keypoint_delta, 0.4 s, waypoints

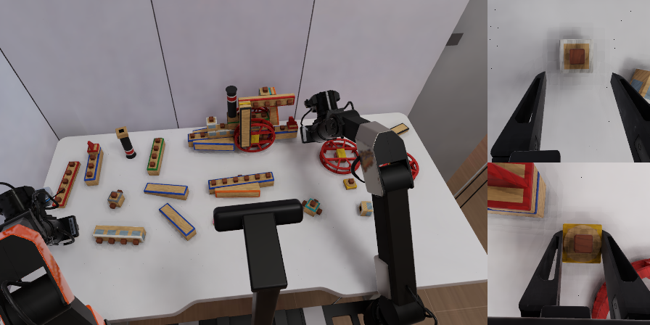R 213 790 736, -14 80 58, 98 3 19, 31. L -454 774 394, -16 87 47, 95 0 31, 55. Camera 830, 0 78 62, 100 0 0

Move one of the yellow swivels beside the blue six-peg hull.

R442479395571506509511504486 L500500500496500498504500501
